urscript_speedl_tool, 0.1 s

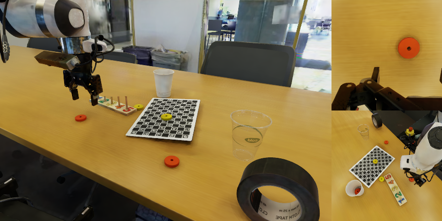R -274 296 672, -1 100 -1, -88 -1 48, 88. Camera 352, 0 43 90, 100 -1 0

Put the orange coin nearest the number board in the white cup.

speedl(in_tool([0.023, 0.010, 0.053, 0.01, 0.03, 0.00]), a=5)
rq_move(0)
